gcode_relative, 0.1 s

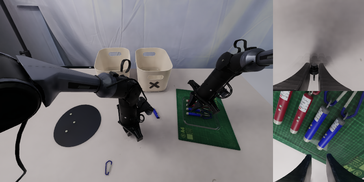R 362 -243 61, 4 25 -97, -94 -32 -12, 19. L 268 28 24, -2 2 -100, -87 -50 0, 12. Camera -9 1 493, 74 -1 -68, -1 -100 0

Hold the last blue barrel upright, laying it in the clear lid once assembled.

T1 G91 G1 X0.1 Y0.4 Z-0.1 A-0.7 B-2.7 C11.4 S18.7
T2 G91 G1 X6.7 Y4.8 Z-3.2 A0.0 B0.0 C0.0 S0.0
